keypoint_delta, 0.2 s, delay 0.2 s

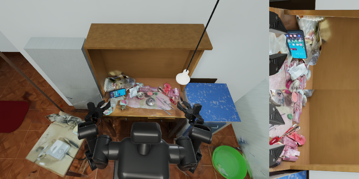R 371 1055 541, -26 43 86, 96 16 21, 45. L -257 1074 561, 32 45 83, 95 -19 -26, 46. Camera 1230, -1 84 54, 100 2 0

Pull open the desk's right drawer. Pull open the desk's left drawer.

R489523468495520484483534477 L521519468505517484516531476
